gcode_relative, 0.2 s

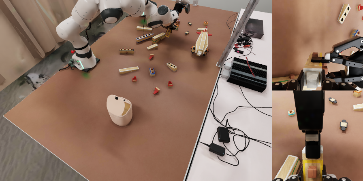R 479 77 143, 0 69 -72, 100 1 0, 32. L 480 112 170, -3 -71 -71, 2 -71 70, 31. Camera 861 -1146 848, -33 52 -78, 87 50 -3

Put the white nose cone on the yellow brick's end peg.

T1 G91 G1 X1.2 Y0.7 Z1.3 A0.1 B-0.1 C-0.1 S0.0
T2 G91 G1 X3.6 Y10.5 Z13.9 A1.0 B-0.6 C0.1 S0.3
